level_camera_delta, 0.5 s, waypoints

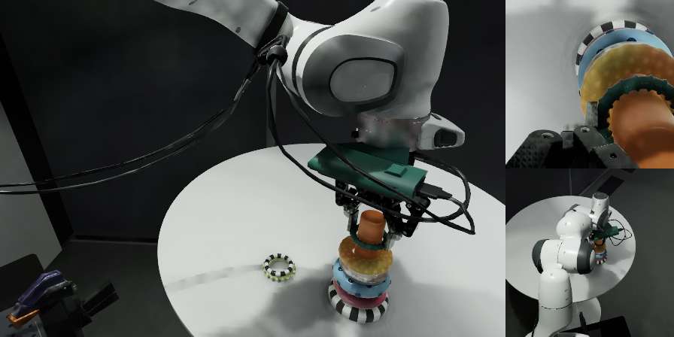R 184 346 395, 0 100 0, -70 0 71, 60. Camera 500, -1 48 88, 100 3 0

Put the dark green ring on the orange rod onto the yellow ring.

R501516500500500500483
